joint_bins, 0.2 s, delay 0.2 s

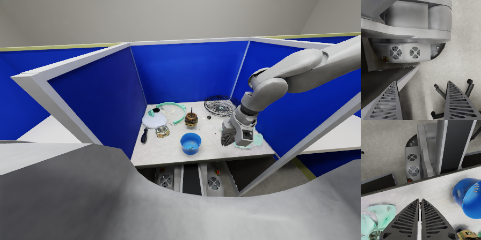R joints 53 -55 -155 -141 -13 6 50, 97 -168 99, 13 7 -99, 11 99 8, 5. L joints 166 21 -10 -155 73 15 -65, -179 279 -78, 16 0 -99, -99 0 -16, 119. Base. Head 4 42. Camera -241 28 556, 75 7 -66, 6 -100 -3

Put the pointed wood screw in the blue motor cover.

106 173 161 164 146 155 128 4 128 128 128 128 128 128 128 252 128 128 128 128 128
